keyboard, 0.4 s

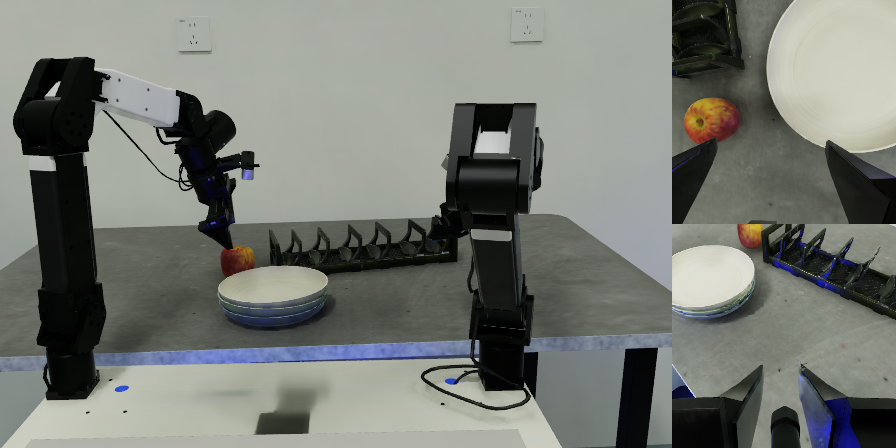R 167 309 1045, -58 62 53, 68 1 73, 25. L -207 329 1162, 23 93 30, 8 28 -95, 87. Camera 467, -1 27 96, 100 3 0

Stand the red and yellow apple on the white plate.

L> a15 f3 w44 k5 q3 l4
